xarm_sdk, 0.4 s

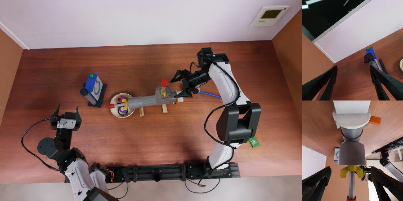R 361 -98 183, -9 76 -65, -99 -12 0, 76. L 275 363 223, 100 0 -3, -1 -87 -49, 67. Camera 37 15 903, 35 0 -94, -4 -100 -1
right.set_servo_cartesian([361.5, -97.6, 182.7, -179.7, 49.7, -83.2])
right.set_gripper_position(707)
left.set_servo_cartesian([275.5, 362.9, 222.5, -93.5, -60.6, -86.8])
left.set_gripper_position(628)

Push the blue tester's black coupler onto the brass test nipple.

right.set_servo_cartesian([361.5, -97.7, 182.5, -179.7, 49.7, -83.1])
right.set_gripper_position(710)
left.set_servo_cartesian([289.1, 349.4, 238.6, -114.6, -55.6, -55.2])
left.set_gripper_position(632)
